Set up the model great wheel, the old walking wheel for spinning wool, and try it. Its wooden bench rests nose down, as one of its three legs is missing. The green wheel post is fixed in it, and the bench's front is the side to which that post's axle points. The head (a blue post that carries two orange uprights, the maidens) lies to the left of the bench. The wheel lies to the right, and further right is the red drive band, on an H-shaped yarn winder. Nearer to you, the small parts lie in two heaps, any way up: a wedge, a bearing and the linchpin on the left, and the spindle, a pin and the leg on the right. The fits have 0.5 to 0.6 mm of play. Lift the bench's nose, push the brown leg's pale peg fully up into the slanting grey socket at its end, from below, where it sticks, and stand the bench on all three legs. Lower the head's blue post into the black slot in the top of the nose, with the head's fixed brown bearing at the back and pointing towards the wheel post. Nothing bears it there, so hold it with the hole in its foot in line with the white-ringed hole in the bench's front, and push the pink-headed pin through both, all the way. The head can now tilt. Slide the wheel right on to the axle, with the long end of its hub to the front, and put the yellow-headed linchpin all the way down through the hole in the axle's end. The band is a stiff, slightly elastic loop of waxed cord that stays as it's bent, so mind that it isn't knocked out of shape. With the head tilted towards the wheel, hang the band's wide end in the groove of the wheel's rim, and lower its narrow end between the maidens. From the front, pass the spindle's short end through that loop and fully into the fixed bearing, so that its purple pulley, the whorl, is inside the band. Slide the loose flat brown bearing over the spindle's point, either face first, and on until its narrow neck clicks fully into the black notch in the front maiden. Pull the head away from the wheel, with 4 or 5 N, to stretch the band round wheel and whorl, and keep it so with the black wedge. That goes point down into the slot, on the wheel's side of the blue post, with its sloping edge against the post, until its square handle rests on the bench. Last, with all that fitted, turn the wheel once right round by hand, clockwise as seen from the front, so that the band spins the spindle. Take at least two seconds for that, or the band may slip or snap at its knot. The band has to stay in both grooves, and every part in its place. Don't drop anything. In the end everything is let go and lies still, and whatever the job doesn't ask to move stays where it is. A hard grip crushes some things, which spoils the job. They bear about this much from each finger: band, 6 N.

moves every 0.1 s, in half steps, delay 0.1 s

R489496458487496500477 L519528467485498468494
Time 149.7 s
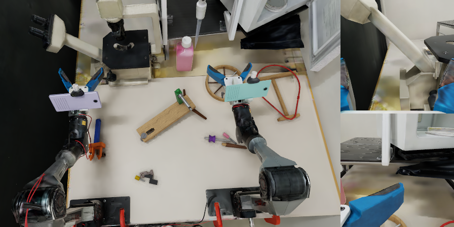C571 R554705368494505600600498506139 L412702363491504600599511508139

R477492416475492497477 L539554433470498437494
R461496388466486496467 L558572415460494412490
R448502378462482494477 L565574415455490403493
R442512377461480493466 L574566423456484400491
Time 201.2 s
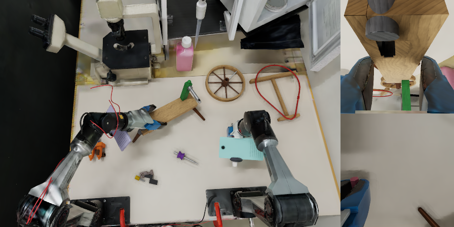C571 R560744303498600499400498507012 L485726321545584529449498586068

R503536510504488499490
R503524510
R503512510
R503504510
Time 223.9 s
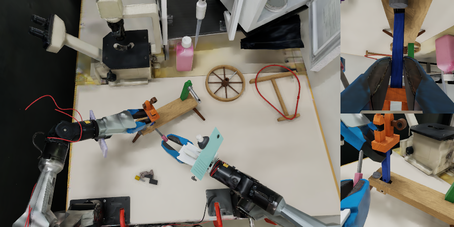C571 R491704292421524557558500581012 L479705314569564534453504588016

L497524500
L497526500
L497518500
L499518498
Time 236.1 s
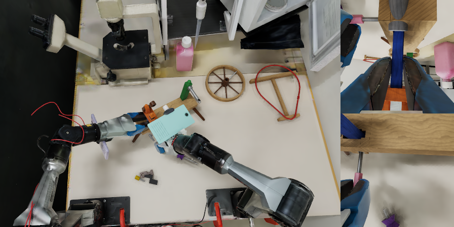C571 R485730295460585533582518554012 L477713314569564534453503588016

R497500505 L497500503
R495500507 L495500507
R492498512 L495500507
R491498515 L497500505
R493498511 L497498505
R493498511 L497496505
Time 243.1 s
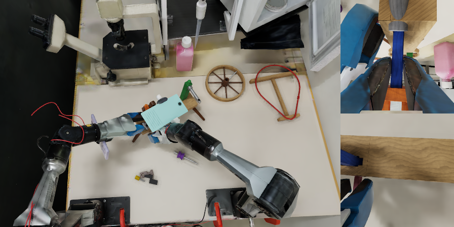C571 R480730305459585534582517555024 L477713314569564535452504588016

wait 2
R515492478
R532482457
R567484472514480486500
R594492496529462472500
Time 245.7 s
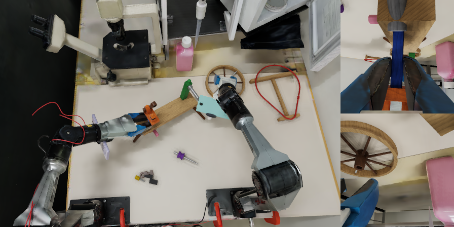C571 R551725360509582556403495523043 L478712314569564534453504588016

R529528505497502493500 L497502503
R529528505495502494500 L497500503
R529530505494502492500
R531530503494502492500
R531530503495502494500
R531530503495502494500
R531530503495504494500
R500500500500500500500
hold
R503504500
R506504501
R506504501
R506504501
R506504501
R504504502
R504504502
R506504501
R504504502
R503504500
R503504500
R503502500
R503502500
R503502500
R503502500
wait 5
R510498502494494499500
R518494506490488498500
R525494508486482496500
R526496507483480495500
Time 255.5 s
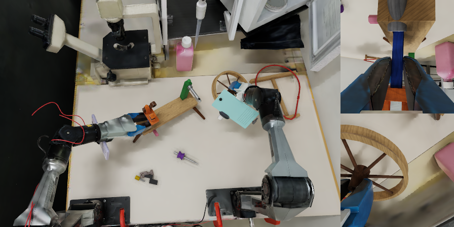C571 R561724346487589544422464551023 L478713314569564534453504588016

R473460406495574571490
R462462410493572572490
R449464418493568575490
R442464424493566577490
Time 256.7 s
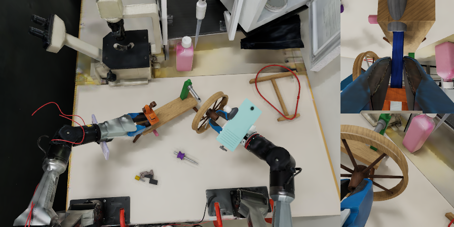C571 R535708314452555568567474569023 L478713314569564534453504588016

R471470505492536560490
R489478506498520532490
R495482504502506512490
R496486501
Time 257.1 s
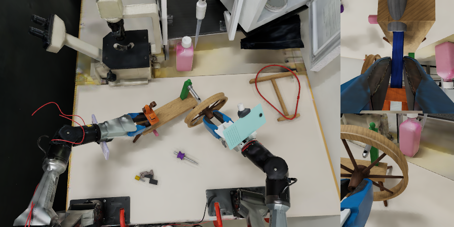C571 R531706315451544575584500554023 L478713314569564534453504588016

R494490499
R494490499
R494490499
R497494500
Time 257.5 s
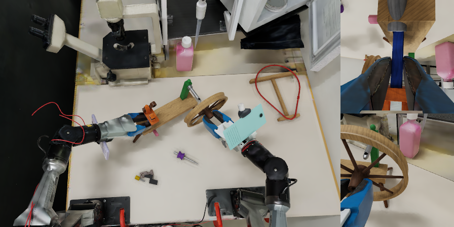C571 R531705315451543576584501554023 L478713314569564534453504588016

R497496500
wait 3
R496496508
R494494512
R494494518
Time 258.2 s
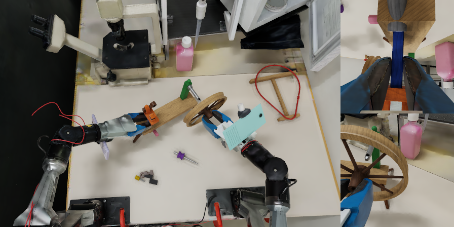C571 R530704315451543576584501554023 L478713314569564534453504588016

R496494521503500500490
R496494521
R496496521
R497494518
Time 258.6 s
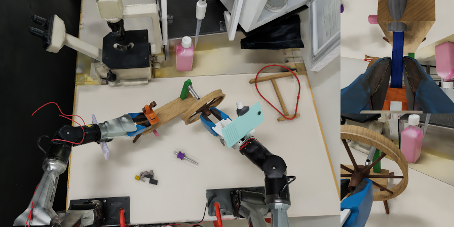C571 R529703317450541576584501554023 L478713314569564534453504588016

R501496514
R503498510
R503500507
R502500506
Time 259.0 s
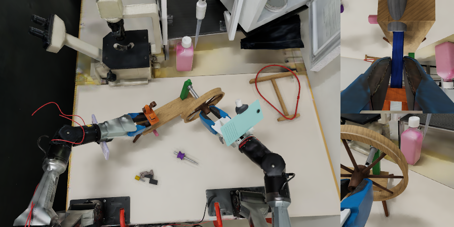C571 R528702318450541576584501555023 L478713314569564534453504588016

R502500506
R502500506
R503500503
hold
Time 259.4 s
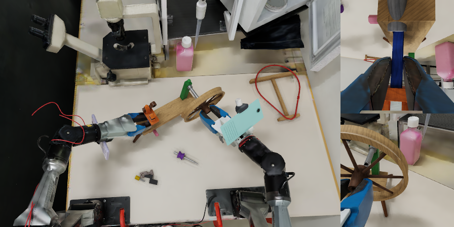C571 R528702319450541576584501554023 L478713314569564534453504588016

hold
hold
hold
hold
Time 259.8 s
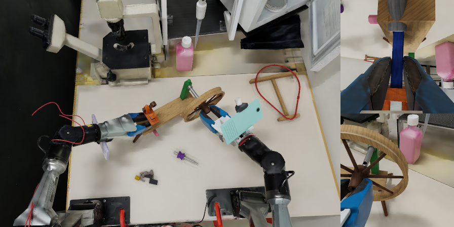C571 R528703319450542576584501554023 L478713314569564534453504588016

R498502501
R500506503
R500506503
R501504502
R500506500
R499506498
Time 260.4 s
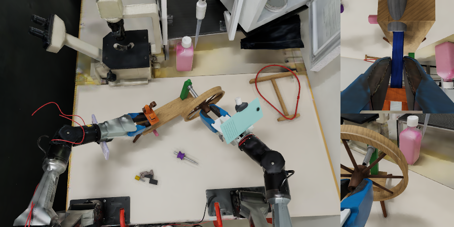C571 R528703320450541576584501554023 L478713314569564534453504588016

R499506498
R500506497
R500506497
R500506497
R499506498
R499504498
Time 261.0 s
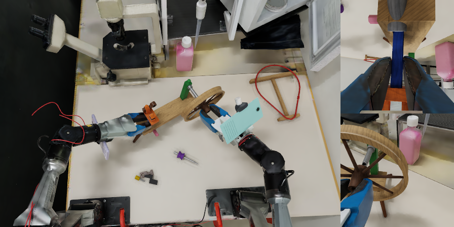C571 R528703320450541576584501554023 L478713314569564534453504588016

hold
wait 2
R497500505
R495500509
R495498509
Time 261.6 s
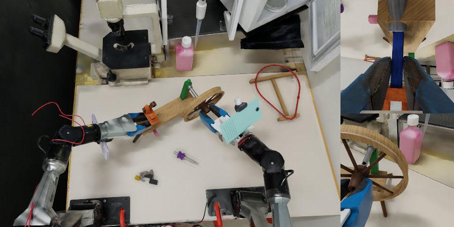C571 R528704320450542576584501555023 L478713314569564534453504588016

R493494513501498502490
R493492516
R491488517
R491486515
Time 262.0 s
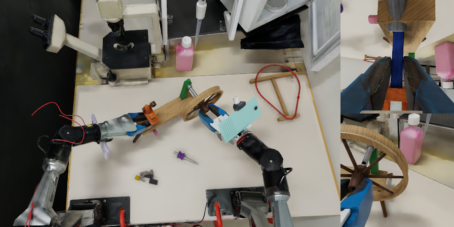C571 R527704321450542576583501555023 L478713314569564534453504588016

R494486512
R496486508 L502500496
R498486507 L502502496
R498486507 L502502496
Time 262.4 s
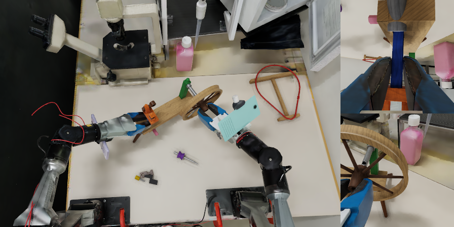C571 R527704321449542576583501555023 L477713314568564535452504588016

R496486508 L502500496
R498488507
R498490504 L502500496
R500494503 L502502496
R501496502 L502502496
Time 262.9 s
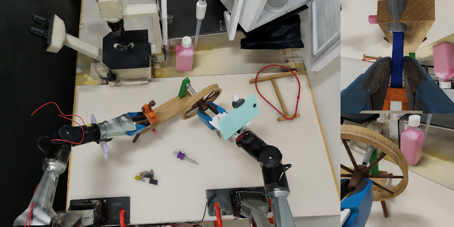C571 R526704322449542575583501556023 L477713315568564535452504587016

L502502496
R502504499 L502500496
R500504497
R500504497
R500504497
R500504497
R500504497
R502504499
R502504499
hold
R500502500
R499504498
R497506500
R497508500
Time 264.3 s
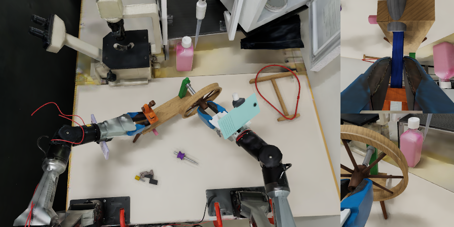C571 R526703323449541576583501555023 L477713315568564535452504587016

R497510500
R498506501
R500504503
R500502503
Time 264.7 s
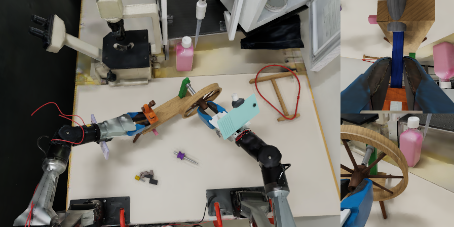C571 R526704323449541576583500555023 L477713315568564535452504587016

R501498504
R498498504
R497496505
R494498505
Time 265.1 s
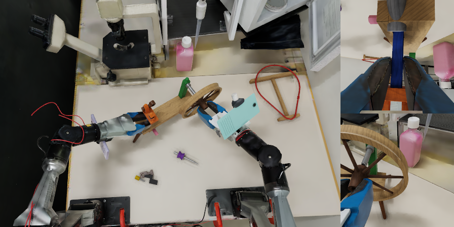C571 R526704323449541576583500555023 L477713315568564535452504587016

R491500505
R493500503
R495502504
R497502503
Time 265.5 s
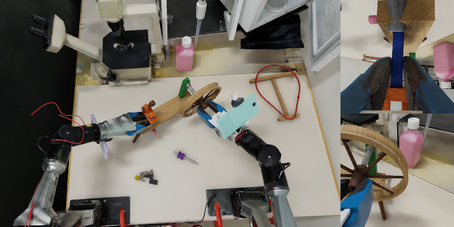C571 R526704324450541576583500555023 L477713315568564535452504587016

R497502503
R497502503
R497502503
hold
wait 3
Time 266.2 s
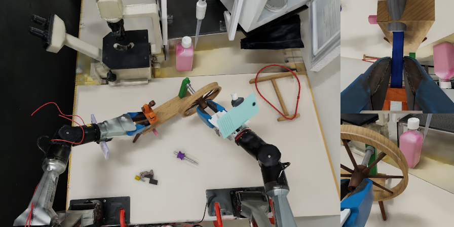C571 R526703324449541576583500555023 L477713315568564535452504587016

hold
hold
hold
R495502507
R488500514
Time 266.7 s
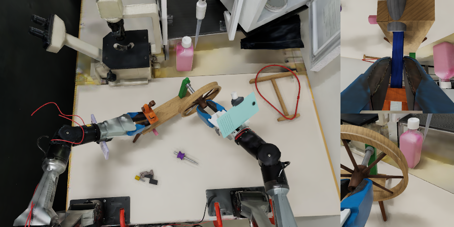C571 R526703324449541576583501555023 L477713315568564535452504587016

R490498513
R490498513
R490500513500498500490
R490500516
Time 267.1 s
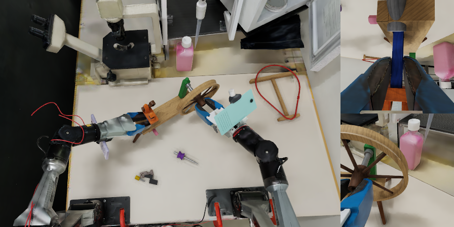C571 R524703326449541576583500556023 L477713314568564535452504587016

R488498517
R487494518
R490500516
R493498511
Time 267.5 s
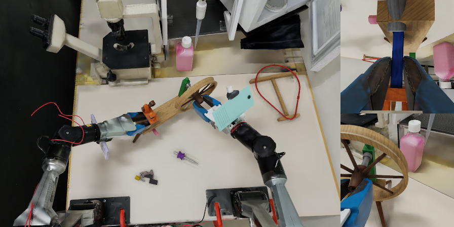C571 R522703329448541575583501556023 L477713314568564535452504587016

R495500507
hold
hold
hold
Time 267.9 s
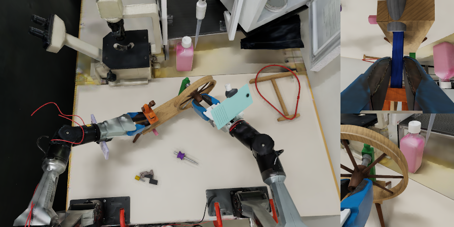C571 R522703330448541575583501556023 L477713314568564535452504587016

hold
R493498508
R490498516
R485498520
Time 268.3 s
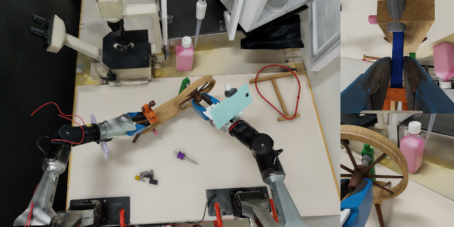C571 R521703331449541575583501556023 L477713314568564535452504587016

R487498518
R488498517500498500490
R490498516
R488498514
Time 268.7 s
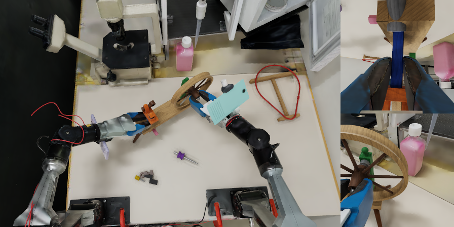C571 R519703334448542575582501557023 L477713314568564535452504587016

R490498513
R493498511
R495498507
R498498504
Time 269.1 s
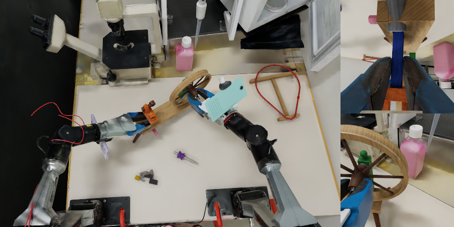C571 R518703336448542574582501557023 L477713314568564535452504587016

R498498504
R497498503
R497498503
R498498504
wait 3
R498498501
R500498500
R500498500500500500515
R500498500500500500515
R500498500500500500512
R502496499
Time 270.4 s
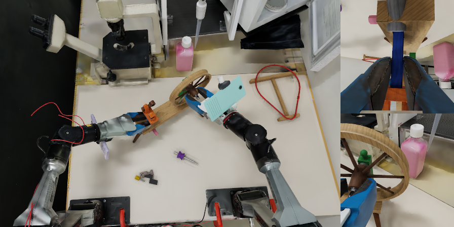C571 R517704336448542574582501557036 L477713314568564535452504587016

R502494499
R503494500
R504496499
R503496500
R502496499
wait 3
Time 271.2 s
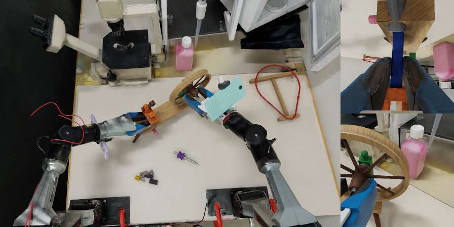C571 R517703336448542574582500558036 L477713314568564535452504587016

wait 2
R515504478
R530506458
R532520438496498498500
R521534427492494496500
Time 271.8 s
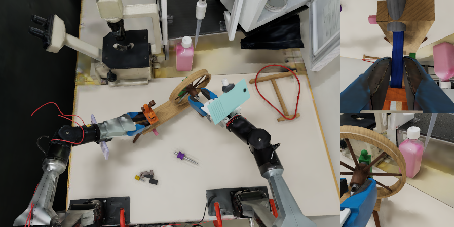C571 R520702334449540576583500556036 L477713314568564535452504587015

R483560411485486491500
R451582404480480488500
R430590390479472486500
R430588387480472485500
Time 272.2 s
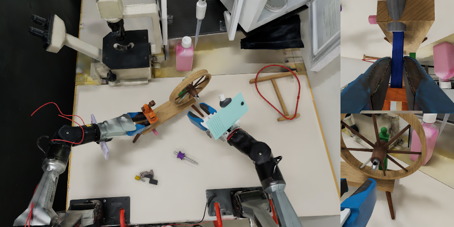C571 R517710319445548568577499563036 L477713314568564535452504587015

R433574382483470485500
R437562379483468485500
R440548371479466483500
R444538366475466482500
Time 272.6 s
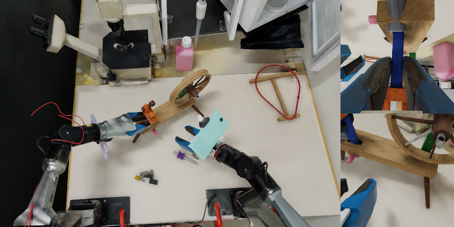C571 R505720299437558551563500577036 L477713314568564535452504587015

R453532371467472465500
R473520412476484463500
R480518414472490446500
R469542404483482434500
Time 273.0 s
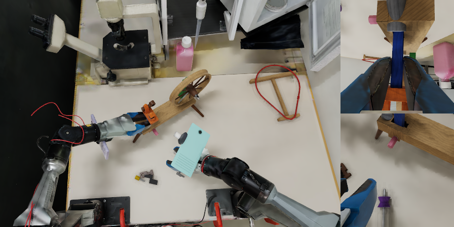C571 R496723279441575532550503587036 L477713314568564535452504587015

R452556385492474427500
R455570380503468436500
R462574382510464446500
R484554423508476465500
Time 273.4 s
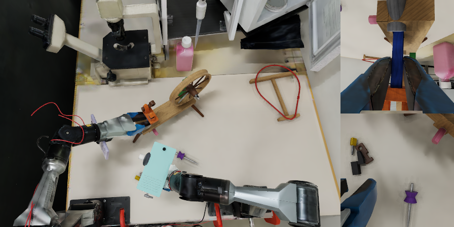C571 R486730260467592521534491594036 L477713314568564535452504587015

R499530467505488481500
R510512497502498490500
R512508506502500493500
R512508506503500495500
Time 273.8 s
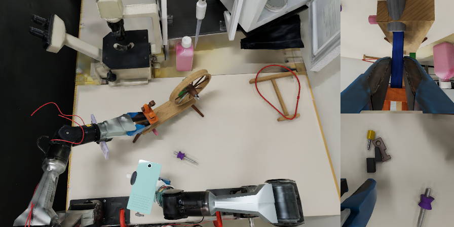C571 R484734252473594520524487596036 L477713314568564535452504587015

R512508506502500493500
R511508504
R507508502
hold
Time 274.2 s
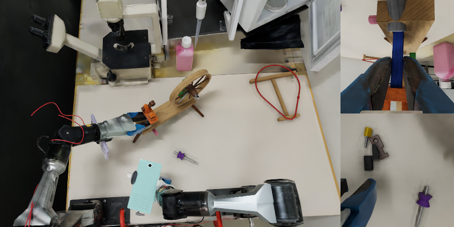C571 R485735253475595521524485596036 L477713314568564535452504587015

hold
hold
hold
R488518507495498504500
R481534515494498505500
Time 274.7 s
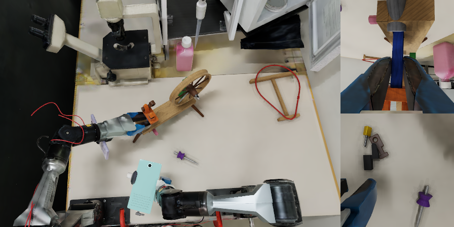C571 R485735253476595521524485596036 L477713314568564535452504587015

R478540515491496505500
R482542509491496505500
R485536507493498503500
R485532504493498503500
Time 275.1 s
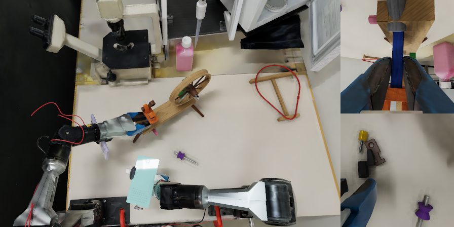C571 R482741256474595517523489597036 L477713314568564535452504587015

R488526504494500502500
R491520502
R494520502
R496522501
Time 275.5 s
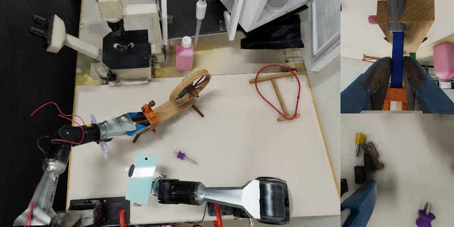C571 R481744257473595515522491597036 L477713314568564535452504587015

R496524501
R496522498497500503500
R497516500
R499510498
